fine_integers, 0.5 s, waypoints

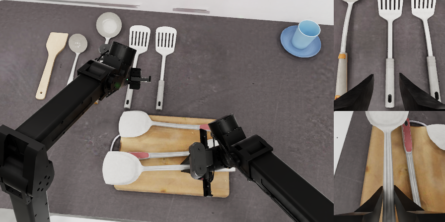R 232 -44 88, -7 63 -77, 100 10 -1, 16. L 491 159 102, 55 0 -84, 0 -100 0, 37. Camera 35 1 854, 43 2 -90, 9 -100 2
23192,-4390,8777,-17215,-18936,-6121,1563,49082,15929,10246,-30055,11,-8994,3718

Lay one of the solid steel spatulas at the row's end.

34301,-12882,8639,-22593,-13904,-8130,0,47465,14676,10121,-30359,1684,-9315,3746
